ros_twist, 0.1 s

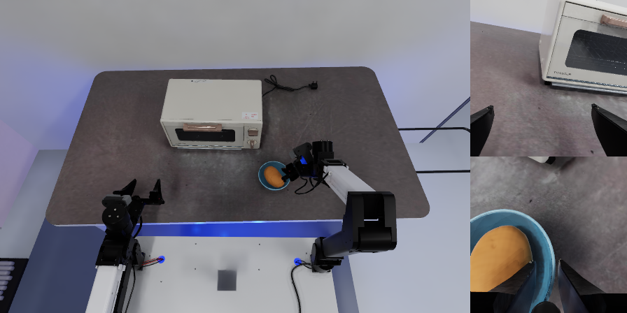R 320 -214 60, 41 52 -75, 57 -79 -23, 20. L 234 275 119, 97 -15 -21, -10 -97 21, 88. Camera -128 -34 917, 50 1 -86, 1 -100 -1

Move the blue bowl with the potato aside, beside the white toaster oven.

right_twist: {linear: {x: 0.001, y: 0.003, z: -0.023}, angular: {x: 0.00, y: 0.00, z: 0.00}}
right_gripper: {position: 0.019}
left_twist: {linear: {x: 0.000, y: 0.000, z: 0.000}, angular: {x: 0.00, y: 0.00, z: 0.00}}
left_gripper: {position: 0.088}
